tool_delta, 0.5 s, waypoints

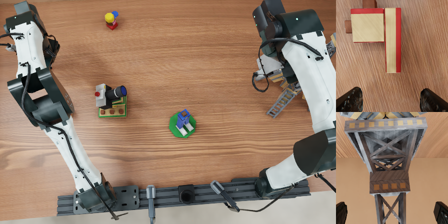R 359 636 348, 70 70 16, -17 -6 98, 82. L -428 823 444, -23 97 3, 20 1 98, 47. Camera 883, -1 95 31, 100 1 0

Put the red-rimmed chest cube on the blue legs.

R500500500500500500499 L511500499499503497499
